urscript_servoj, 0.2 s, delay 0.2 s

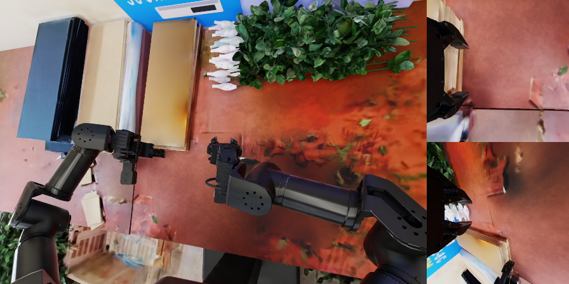R joints -48 -40 84 -119 65 2 64, 404 -9 142, 51 27 -82, 3 94 33, 45. L joints -38 51 -56 -77 -54 -68 -60, 361 311 34, -9 0 -100, 1 100 0, 97. Camera 303 -204 875, 13 30 -95, 4 -95 -29
servoj([-0.8407, -0.7064, 1.4706, -2.0714, 1.1381, 0.0286, 1.1189]) # right
rq_move(149) # right
servoj([-0.6619, 0.8943, -0.9752, -1.3355, -0.9426, -1.1840, -1.0484]) # left
rq_move(26) # left

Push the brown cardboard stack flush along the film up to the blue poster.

servoj([-0.8417, -0.7064, 1.4707, -2.0714, 1.1378, 0.0281, 1.1160]) # right
rq_move(0) # right
servoj([-0.5437, 1.1209, -0.9334, -1.6982, -0.7269, -1.0563, -1.2083]) # left
rq_move(0) # left
